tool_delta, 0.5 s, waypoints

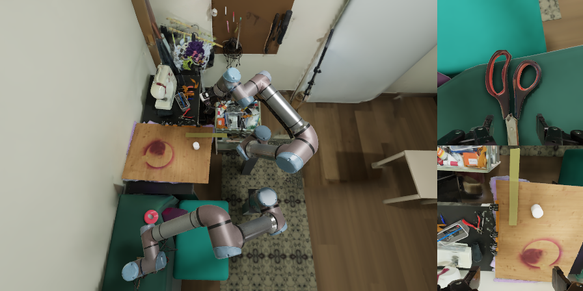R -80 1025 671, -49 87 1, -1 1 -100, 88. L -415 1418 -188, 0 100 0, -19 0 -98, 56. Camera 1450, 0 93 38, 100 0 0

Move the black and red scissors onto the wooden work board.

L505498512500500500494
